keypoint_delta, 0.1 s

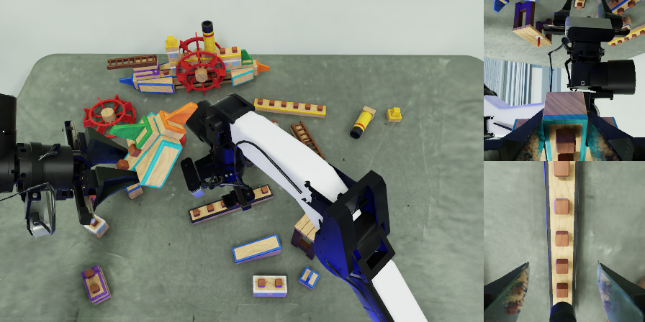R -22 657 377, -1 100 0, -34 0 94, 57. L -148 417 279, 80 50 33, -40 4 92, 31. Camera 715, 0 82 57, 100 0 0

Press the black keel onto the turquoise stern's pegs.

R500500501502500496498500504 L500500500512499471488501529
